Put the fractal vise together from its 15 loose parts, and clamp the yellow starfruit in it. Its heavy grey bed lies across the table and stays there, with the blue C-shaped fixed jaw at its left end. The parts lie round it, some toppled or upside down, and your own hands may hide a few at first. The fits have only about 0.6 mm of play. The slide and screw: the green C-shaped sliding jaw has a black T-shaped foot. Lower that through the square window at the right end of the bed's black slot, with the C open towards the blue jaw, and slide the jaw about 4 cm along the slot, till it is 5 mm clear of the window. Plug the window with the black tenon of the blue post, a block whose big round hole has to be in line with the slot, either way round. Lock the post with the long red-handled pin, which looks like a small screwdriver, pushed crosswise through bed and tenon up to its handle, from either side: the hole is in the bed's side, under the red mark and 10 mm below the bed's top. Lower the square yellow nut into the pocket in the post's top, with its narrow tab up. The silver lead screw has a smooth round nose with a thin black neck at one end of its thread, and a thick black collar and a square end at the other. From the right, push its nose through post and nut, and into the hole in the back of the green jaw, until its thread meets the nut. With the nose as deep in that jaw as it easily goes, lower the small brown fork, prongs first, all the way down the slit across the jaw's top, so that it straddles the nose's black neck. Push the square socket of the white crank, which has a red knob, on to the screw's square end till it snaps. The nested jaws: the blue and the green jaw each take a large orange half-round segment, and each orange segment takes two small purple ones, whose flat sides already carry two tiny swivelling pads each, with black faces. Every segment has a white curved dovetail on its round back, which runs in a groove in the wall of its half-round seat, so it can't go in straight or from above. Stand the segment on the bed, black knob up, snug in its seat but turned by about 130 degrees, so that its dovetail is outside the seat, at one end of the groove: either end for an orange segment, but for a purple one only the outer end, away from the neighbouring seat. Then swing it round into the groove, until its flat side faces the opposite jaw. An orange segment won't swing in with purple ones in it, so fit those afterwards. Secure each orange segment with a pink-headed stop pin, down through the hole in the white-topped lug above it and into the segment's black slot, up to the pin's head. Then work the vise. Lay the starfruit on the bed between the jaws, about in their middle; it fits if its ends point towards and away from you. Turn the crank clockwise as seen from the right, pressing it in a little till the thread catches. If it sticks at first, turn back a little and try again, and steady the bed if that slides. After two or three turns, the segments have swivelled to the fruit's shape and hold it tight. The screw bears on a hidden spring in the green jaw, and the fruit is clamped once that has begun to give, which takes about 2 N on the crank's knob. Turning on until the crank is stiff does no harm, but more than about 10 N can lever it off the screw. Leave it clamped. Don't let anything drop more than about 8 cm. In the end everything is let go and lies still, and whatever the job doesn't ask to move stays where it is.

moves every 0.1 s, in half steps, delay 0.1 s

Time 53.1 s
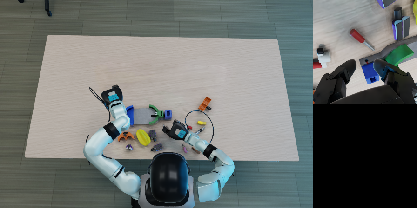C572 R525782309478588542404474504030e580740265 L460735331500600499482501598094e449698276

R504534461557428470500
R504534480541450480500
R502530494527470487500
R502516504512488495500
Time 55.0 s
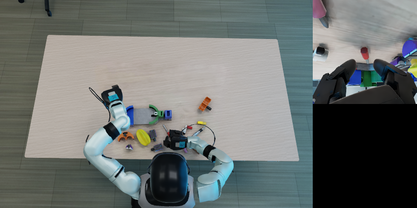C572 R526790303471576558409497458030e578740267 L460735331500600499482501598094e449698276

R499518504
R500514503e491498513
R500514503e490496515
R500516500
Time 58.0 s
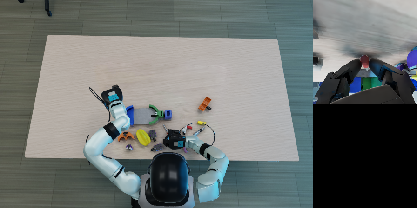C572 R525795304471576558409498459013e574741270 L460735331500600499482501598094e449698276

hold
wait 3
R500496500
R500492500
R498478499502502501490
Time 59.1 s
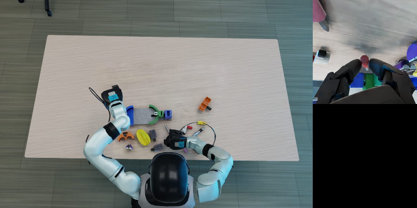C572 R527791303478577560407501463013e578738269 L460735331500600499482501598094e449698276

R478446504517534499490
R481490507518534497490
R487524509520532496490
R491542511517522496490
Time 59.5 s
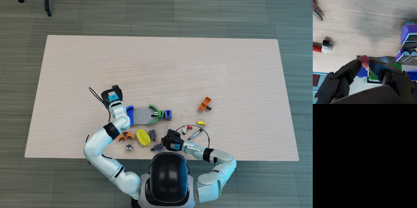C572 R524786303493574567402506483013e580738267 L460735331500600499482501598094e449698276

R501542514514514496490e465524501
R502526513510506498490e477510509
R502516507
R500504506
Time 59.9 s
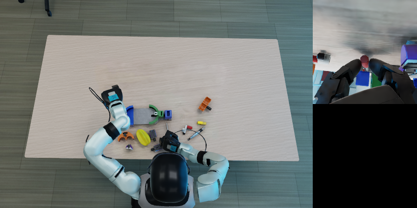C572 R524794304501570571401510492013e575743266 L460735331500600499482501598094e449698276

R496498505
R493496502
R493494502
R493494502
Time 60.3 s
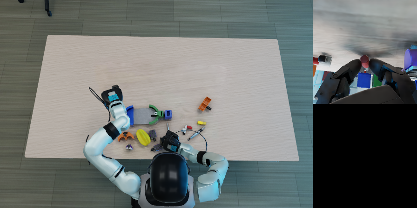C572 R524794304501570572401510492013e574743266 L460735331500600499482501598094e449698276

R495494503
R496496502
R496496502
hold
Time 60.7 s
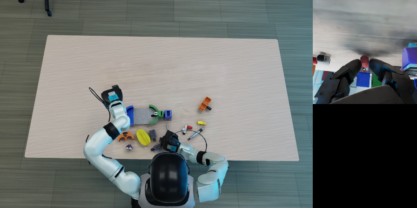C572 R523794304500569572401509492013e574743266 L460735331500600499482501598094e449698276

hold
hold
R499498504498502499490
R499498507497506497490
R498498511496508499490
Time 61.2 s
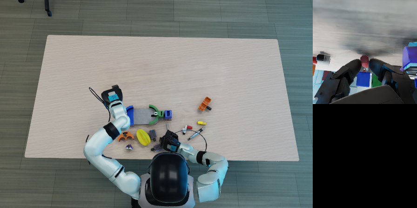C572 R523794304501569572401509493013e574743267 L460735331500600499482501598094e449698276

R498500511494510498490
R500500513494508498490
R502500513496506499490
R501500511
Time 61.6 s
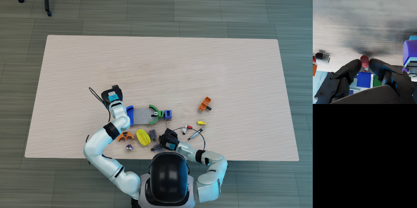C572 R523794306505571570401510497013e573743268 L460735331500600499482501598094e449698276

R501500511
R501500511e494494513
R501500511e494492513
R502502507
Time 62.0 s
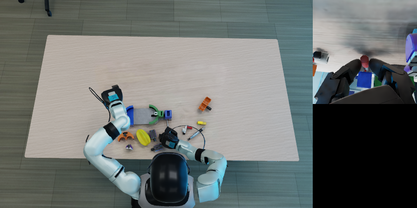C572 R523794308505572570401510497013e572743269 L460735331500600499482501598094e449698276

R502500510
R502500513
R503498515
R503496518
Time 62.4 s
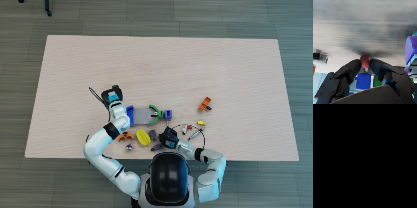C572 R523795308505572569401510497013e572743270 L460735331500600499482501598094e449698276

R503494521
R500500500500500500490
R500500500
hold
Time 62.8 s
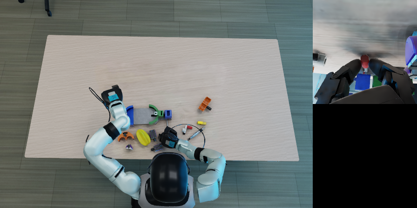C572 R522795308504573569401509496013e571743270 L460735331500600499482501598094e449698276

hold
hold
R503500497
R501500493
R502496491494502492490
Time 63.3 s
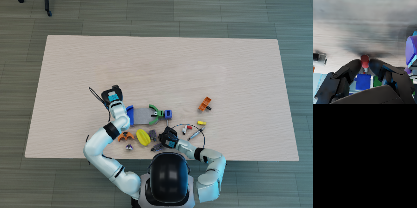C572 R523795308505573568401509497013e571742270 L460735331500600499482501598094e449698276

R504494493486502485490
R504492495483502480490
R503494497480504480490
R503498500485504487490
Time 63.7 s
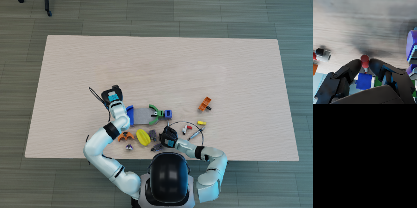C572 R523793308512576564402518498013e572740272 L460735331500600499482501598094e449698276

R502500501490502494490
R500502506
R499498510
R501498514
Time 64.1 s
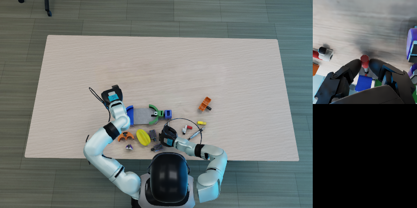C572 R523794308517579559403522497013e572739274 L460735331500600499482501598094e449698276

R500498513
R500498513
R498498514
R498496514
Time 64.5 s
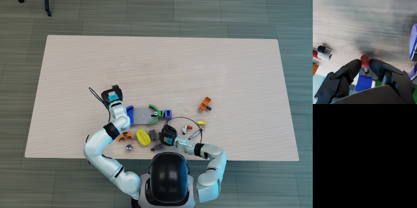C572 R523794309517579559403523497013e571738274 L460735331500600499482501598094e449698276

R500496516
R500498513
R501498514
R501498514
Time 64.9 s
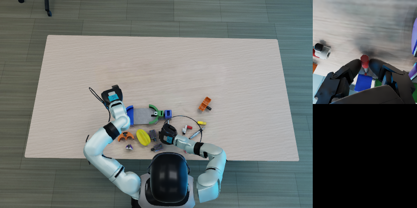C572 R523794311516579559403522497013e571738275 L460735331500600499482501598094e449698276

R501498514
R501498514
R501498514
R500496516
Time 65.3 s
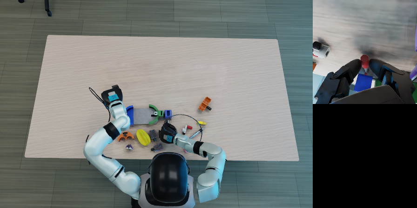C572 R523794312516579559403522497013e570738275 L460735331500600499482501598094e449698276

R500496516
R500498516
R500498516
R501496520
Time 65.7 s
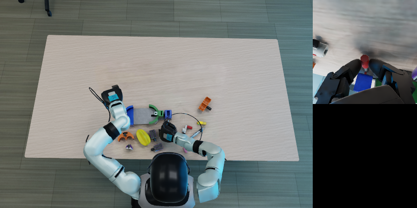C572 R523794314517579559403523497013e569738276 L460735331500600499482501598094e449698276

R500496521
R500496521
R502496523
R502496523
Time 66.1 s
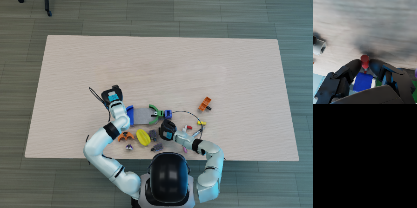C572 R523794316517579559403523497013e568738277 L460735331500600499482501598094e449698276

R500496524
R500496524
R502496523
R501498520
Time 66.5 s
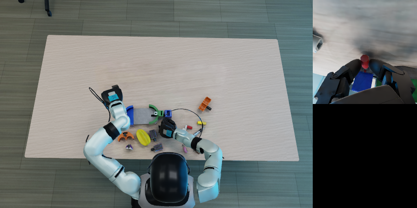C572 R523794319517579559403523497013e566738278 L460735331500600499482501598094e449698276

R501496517
R503496518
R503496515
R503496515
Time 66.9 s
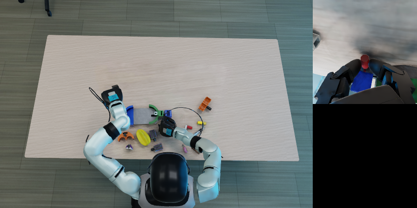C572 R522794321516579559403522497013e565738278 L460735331500600499482501598094e449698276

R504494514
R504494514
R504494511
R502496510
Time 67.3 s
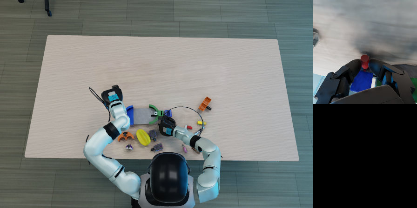C572 R522794321516579559403522497013e564737278 L460735331500600499482501598094e449698276

R503496508
R503496508
R503496508
R505496507
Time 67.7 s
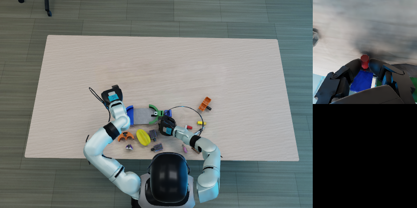C572 R522794322516579559403522497013e564737278 L460735331500600499482501598094e449698276

R503496505
R502496504
R503496505
R503496505503502500520
R503496505503502500520
R503496505503502500514
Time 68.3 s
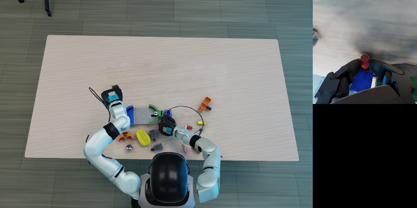C572 R522793322516579559402522498015e564737279 L460735331500600499482501598094e449698276

R500504497498498499510
R495502488496496499508
R493498483496494499506
R487482481496496499506
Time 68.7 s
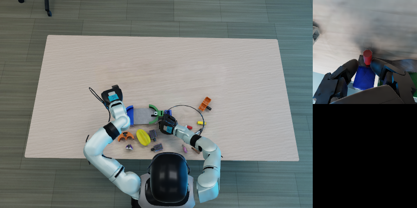C572 R523792323517578560403522499023e565736279 L460735331500600499482501598094e449698276

R481468479497496500505
R477456480498498506505
R470452482498498509505
R466452494498502517505
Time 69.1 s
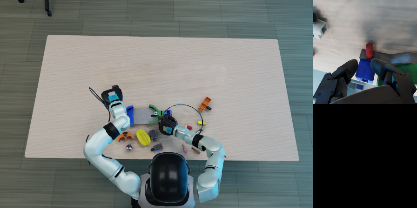C572 R522787322518578559403523499023e568734280 L460735331500600499482501598094e449698276

R463452503500504524505
R459446517502510534540
R457436529504514541540
R454414545507524559538
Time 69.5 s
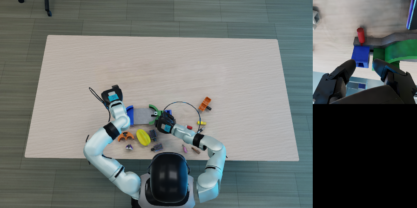C572 R517777324509580560400507506042e569733280 L460735331500600499482501598094e449698276

R450396558513530574527
R467380569515540587519
R486372578515546592513
R520376581515552595510
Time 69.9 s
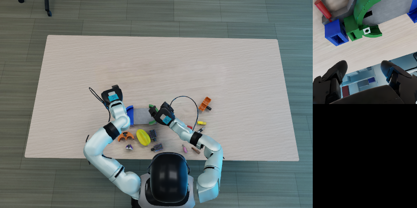C572 R511761334489575566408467523061e566734280 L460735331500600499482501598094e449698276

R541382581515556595508
R573398574512562593506
R594412565511564591505
R613444550506568587505
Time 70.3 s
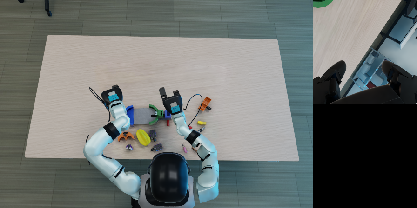C572 R518741348477558578452423543064e561737279 L460735331500600499482501598094e449698276

R626462540503570585505
R635496521499574581505
R639518507496574578505
R634550486490576573505
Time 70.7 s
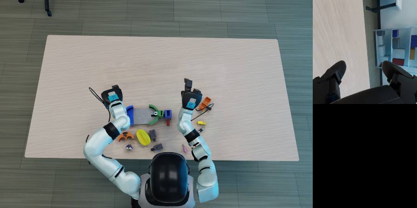C572 R544737355489548587525417549064e555740278 L460735331500600499482501598094e449698276

R624570472485574569505
R604592453478572565505
R592602442475570563505
R570612428470566559505
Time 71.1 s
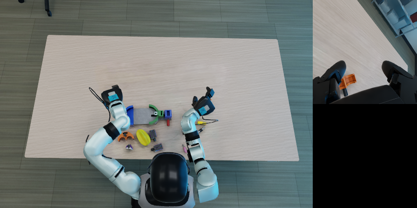C572 R565752348506558581576445534064e550742275 L460735331500600499482501598094e449698276

R552616421467562556505
R526618409463556552505
R513616403460552550505
R495604414465542544505
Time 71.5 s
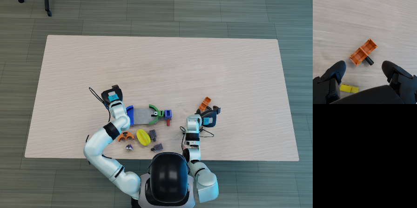C572 R572771334510576564597478512065e546744274 L460735331500600499482501598094e449698276

R491594428470534535505
R487570457482518521505
R487542484492508509505
R492514501500500500505
